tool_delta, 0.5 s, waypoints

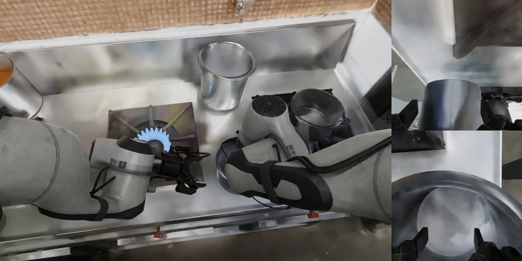R 157 745 304, 2 100 -1, 8 -1 -100, 68. L 23 744 294, 79 60 10, -13 0 99, 88. Camera 855, 0 85 52, 100 0 0

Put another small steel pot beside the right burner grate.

R495499545500498502463
